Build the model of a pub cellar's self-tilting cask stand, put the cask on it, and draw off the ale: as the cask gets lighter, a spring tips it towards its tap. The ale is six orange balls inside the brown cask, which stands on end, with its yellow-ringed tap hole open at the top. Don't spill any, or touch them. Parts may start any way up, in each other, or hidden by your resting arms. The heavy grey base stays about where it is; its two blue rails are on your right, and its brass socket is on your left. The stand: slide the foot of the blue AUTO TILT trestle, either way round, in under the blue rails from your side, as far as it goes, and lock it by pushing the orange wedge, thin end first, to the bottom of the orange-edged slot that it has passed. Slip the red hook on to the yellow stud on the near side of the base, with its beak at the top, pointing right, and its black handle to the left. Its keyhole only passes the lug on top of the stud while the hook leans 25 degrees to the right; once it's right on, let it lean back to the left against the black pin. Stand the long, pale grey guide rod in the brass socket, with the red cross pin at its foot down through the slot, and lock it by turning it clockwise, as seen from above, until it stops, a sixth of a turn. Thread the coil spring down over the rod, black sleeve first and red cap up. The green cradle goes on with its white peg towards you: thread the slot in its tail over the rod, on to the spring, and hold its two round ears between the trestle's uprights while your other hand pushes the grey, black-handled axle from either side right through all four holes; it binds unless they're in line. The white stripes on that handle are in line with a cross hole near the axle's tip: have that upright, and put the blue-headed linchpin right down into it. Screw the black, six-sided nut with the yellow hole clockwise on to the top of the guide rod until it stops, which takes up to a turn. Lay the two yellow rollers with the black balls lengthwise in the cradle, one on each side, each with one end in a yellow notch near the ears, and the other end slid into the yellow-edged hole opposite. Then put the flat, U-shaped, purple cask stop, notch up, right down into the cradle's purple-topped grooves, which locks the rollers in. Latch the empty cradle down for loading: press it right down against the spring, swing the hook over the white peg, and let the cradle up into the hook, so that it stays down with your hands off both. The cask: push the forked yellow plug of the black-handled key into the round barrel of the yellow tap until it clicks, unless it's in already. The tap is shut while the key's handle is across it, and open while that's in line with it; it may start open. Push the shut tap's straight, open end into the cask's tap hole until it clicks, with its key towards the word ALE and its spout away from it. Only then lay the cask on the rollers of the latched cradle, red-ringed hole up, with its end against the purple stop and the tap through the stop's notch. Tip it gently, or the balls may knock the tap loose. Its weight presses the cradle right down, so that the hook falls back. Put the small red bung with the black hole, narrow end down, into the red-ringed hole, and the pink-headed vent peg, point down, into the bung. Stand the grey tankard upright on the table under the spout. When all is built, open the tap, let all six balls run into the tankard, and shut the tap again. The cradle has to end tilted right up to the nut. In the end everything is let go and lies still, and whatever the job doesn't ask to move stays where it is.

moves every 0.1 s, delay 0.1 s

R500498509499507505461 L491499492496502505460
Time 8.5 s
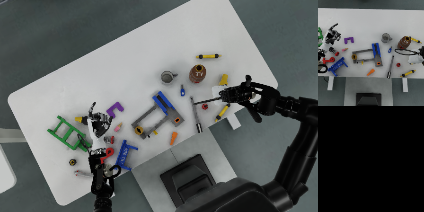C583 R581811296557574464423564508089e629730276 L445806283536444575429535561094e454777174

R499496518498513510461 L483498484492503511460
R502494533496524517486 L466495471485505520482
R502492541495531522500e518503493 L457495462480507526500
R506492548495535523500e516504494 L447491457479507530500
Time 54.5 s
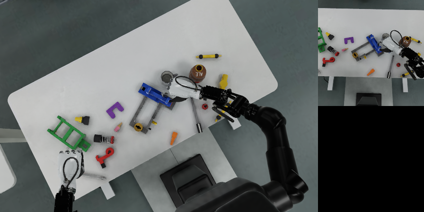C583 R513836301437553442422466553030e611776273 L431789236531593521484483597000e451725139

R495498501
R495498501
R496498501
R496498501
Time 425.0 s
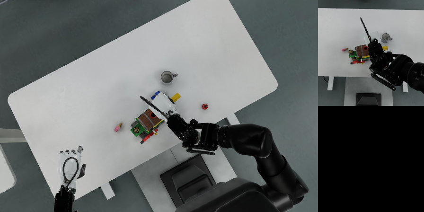C583 R504804284470592473433500575075e574711257 L431789236531592522484482597053e449742135

R543495524503492497479
R555495531504490497500
R561504532505489497500
R561513529505487497500
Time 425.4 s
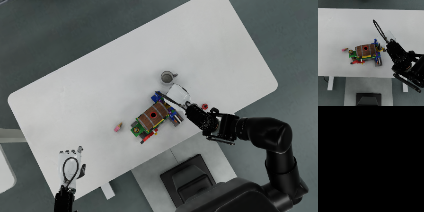C583 R523803295478595476423499564046e586707261 L431789236531592522484482597053e449742135

R558529521504487496500
R554541516504487496500
R545550507503488496500
R536553503503490497500e511539526
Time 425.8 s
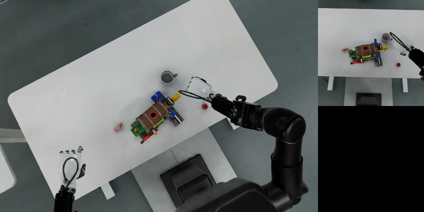C583 R545815305488598482411498546046e595711268 L431789236531592522484482597053e449742135

R525543500502493497500e514535521
R521533499499498498500
R510517499
R505507499
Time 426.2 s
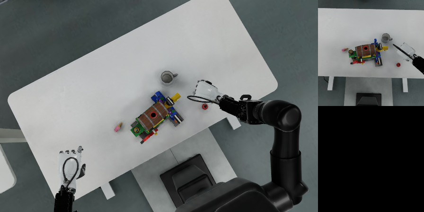C583 R554830305493598483407500537046e598722275 L431789236531592522484482597053e449742135

hold
hold
R501502499501499499500
R501502499
R500502498e508503502
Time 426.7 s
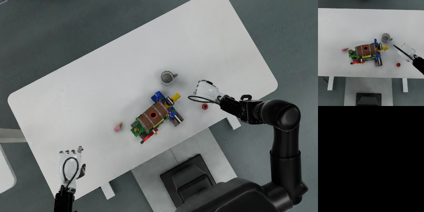C583 R555830306493598484407499537046e599723275 L431789236531592522484482597053e449742135

Re508502502
R504501502
hold
hold
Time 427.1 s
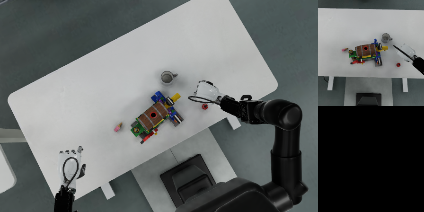C583 R555831305494598484407500537046e600723276 L431789236531592522484482597053e449742135

hold
hold
hold
R504509492500501500500
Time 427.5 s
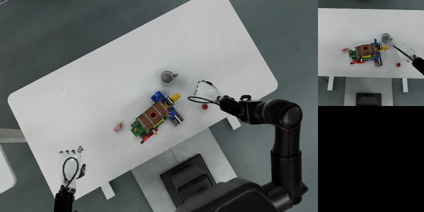C583 R555831305494598484407500536046e600724276 L431789236531592522484482597053e449742135

R508518484
R512528474498502499500e507524508
R513532471498503499500e511530509
R515531480498503499500
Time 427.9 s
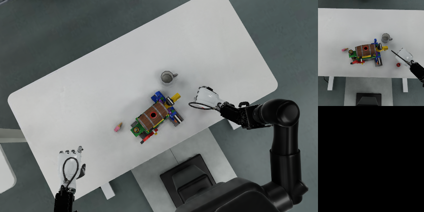C583 R557838299493599485408499538046e601730278 L431789236531592522484482597053e449742135

R508528487
R501522494e509525504
R500519495e514523503
R507513500500502499460
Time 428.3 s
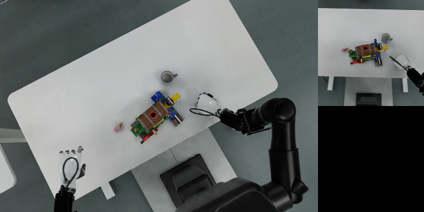C583 R558847294493598484408499539046e603739280 L431789236531592522484482597053e449742135

R504505499500501500460
R500500500500500500480
R500500500500500500480
R500500500500500500480
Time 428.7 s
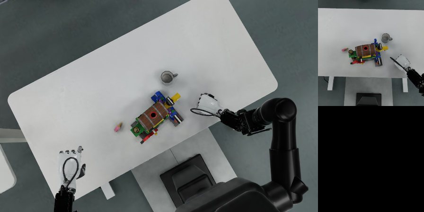C583 R560849294493598484408500540026e605741280 L431789236531592522484482597053e449742135

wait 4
R500486500
R500472500
R498467503
R498469504e520476496
R499481503e517488497
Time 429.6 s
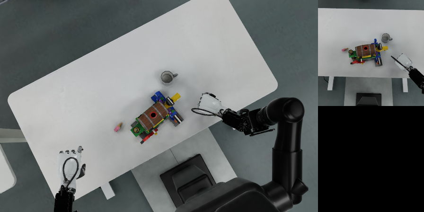C583 R560840293493598484408501540026e608735280 L431789236531592522484482597053e449742135

R502493503
hold
hold
hold
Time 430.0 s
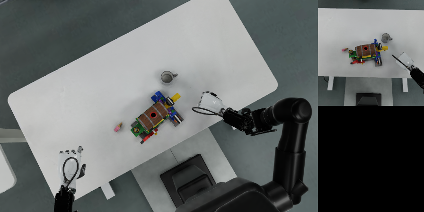C583 R560837294493598484408500540026e612732279 L431789236531592522484482597053e449742135

R496491501498501508490 L511500506498498495488
R494483501496503515490 L522499512496496489488
R493472502493507525490 L542496524494495481495
R490464502491509534490e557515489 L555494531492492476500
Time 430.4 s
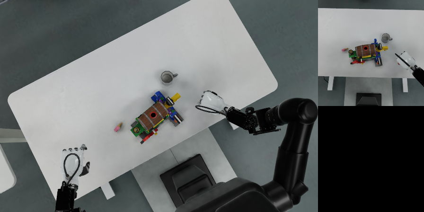C583 R557831294476595480410486542026e619733278 L437789239541589519477490597046e448747139

R494461504490511537490e564527484 L563490536492492473500
R504467505488513536490 L564490535491493472500e495507548
R503470503487512536490 L563490535490492472500e497494545
R507474501485513537490e559581445 L559490534490491474500
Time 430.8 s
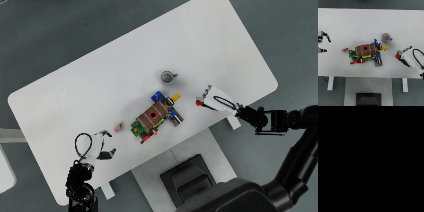C583 R547811295429565474433448554026e640744272 L462786252572568516465516592046e445754158

R506470500483514543490e546596432 L561492533490491474500
R505463502481516549490e528611417 L558495532489490474500e504467536
R507462505480517551490e509612411 L557498532489491474500
R511463509479519551490e490606409 L559500532490491474500
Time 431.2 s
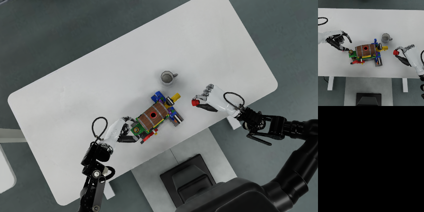C583 R541797293408527472461434564026e650768259 L487783267591535521464544582046e446746173

R515477510482517540490e481582422 L561506531489491473500
R509495503485512526490e477551446 L562510531489492473500
R500503497492504511490 L562515530489492473500e521518537
R499500499498501503490 L562517530490491472500e524519535
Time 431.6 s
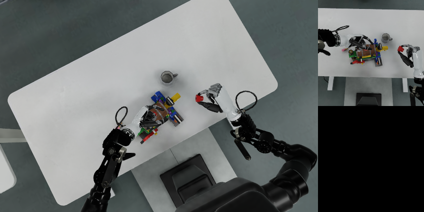C583 R543787295403479487503439579026e645794237 L512785281595500532477568569046e452751189

Re494509486 L553515526492493480500
Re492511482 L547511520493496485500
R499503497 L535502515497498492500
L526498510e514494516
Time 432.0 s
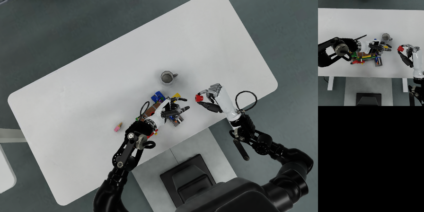C583 R543787295403478488504439579026e643797232 L532790291589479541491580560046e461757201

Re494507489 L512496506e507490509
Re494507488 L504499502
R499503498
hold
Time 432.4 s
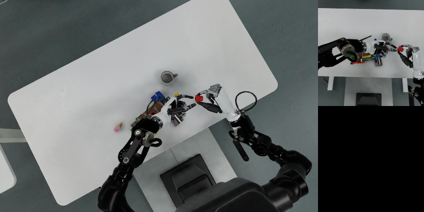C583 R543787295403478488504440580026e642798230 L537789293588478542492580560046e464756204

hold
hold
hold
hold
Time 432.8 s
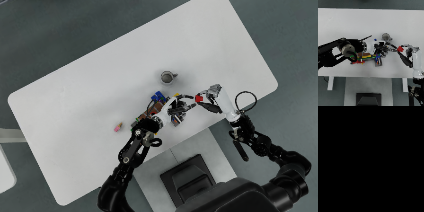C583 R543787295403478488504440580026e642798230 L537789293588478542492580560046e464756204

hold
hold
L505500502
L510499505499500500500
L512498505
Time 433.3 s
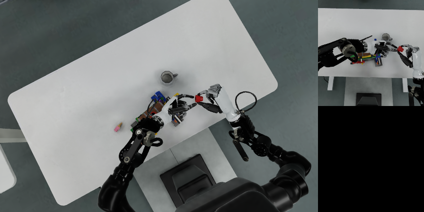C583 R543787295403478488504440580026e642799230 L538789294588478542491580560046e465756205

L511497504
L507498502500501500460e504492505
L503499500500501500460e502492503
L499501500500500501479
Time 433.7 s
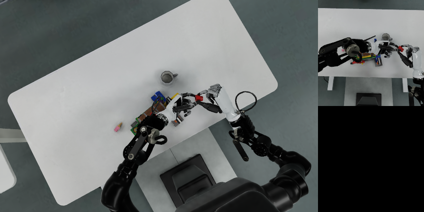C583 R543787295403478489504440580026e642799230 L542788295588478541492580559025e467755208

L499501500500500500479
L499501500500500500479
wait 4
R500499500500500500519
R500499500500500500519
R500499500500500501515
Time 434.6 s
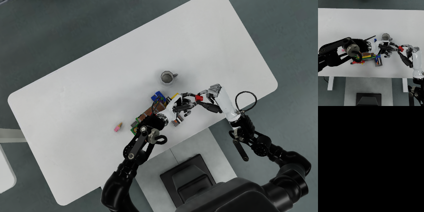C583 R543787295403478488504440580029e642799229 L542788295588478541492580559025e467754208

R500501501500500500505
hold
hold
hold
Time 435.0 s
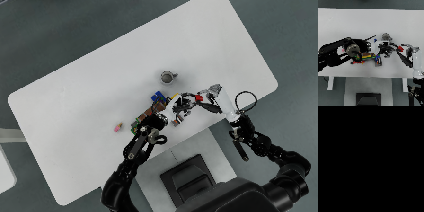C583 R543787295403478488504440580034e642799229 L542788295588478541492580559025e467754208

R504495496
R508490492
R515483485
R519478481e514495470
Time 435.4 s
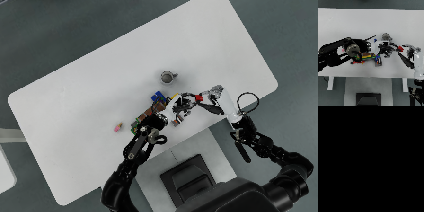C583 R545783293403477488505440580034e644797227 L542788295588478541492580559025e467754208

R517482482e508498467
R512489484
R507494492
R503499497
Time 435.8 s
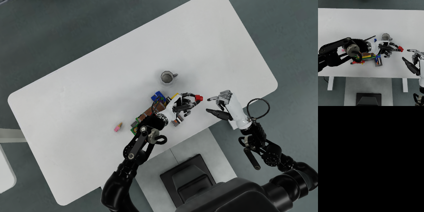C583 R551776287403477488504440580034e648795219 L542788295588478541492580559025e467754208

hold
hold
hold
L492502498503504507490
L484504495506508514490
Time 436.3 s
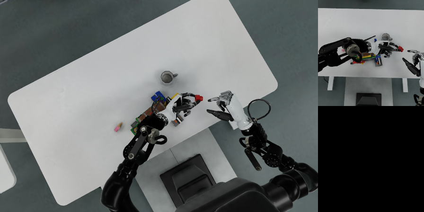C583 R552776287403478488504440580034e649795218 L541788295589479540492579560025e467753208

L469506493511513525490
L461508490515517532490
L457507491517518535490e496459495
L458507490517519536490e498459494
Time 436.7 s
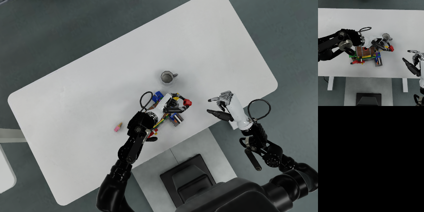C583 R552776287403478488504440580034e649795218 L529791291598511518479562576025e465743206

L458506488516520536490
L459507487516519535490
L460508488516519535490
L461508487516520535490
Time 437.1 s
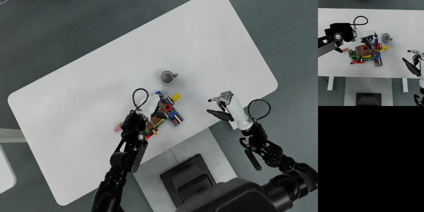C583 R552776287403478488504440580034e649795218 L511795286580559500479528594025e463730202

L468509489513516529490
L475512490510513522490
L487517493505507511490
L497520496501502503490
